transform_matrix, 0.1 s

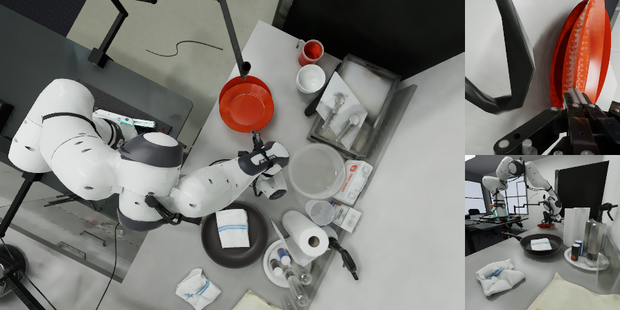R 474 292 90, -51 56 -65, -41 51 76, 1. Camera 454 127 1080, -2 3 -100, 89 46 0
matrix: -0.755 -0.414 -0.508 0.474 -0.655 0.505 0.562 0.292 0.024 0.757 -0.653 0.090; gripper: 0.001

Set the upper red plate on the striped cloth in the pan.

matrix: -0.759 -0.409 -0.506 0.491 -0.651 0.475 0.592 0.289 -0.002 0.779 -0.627 0.095; gripper: 0.000
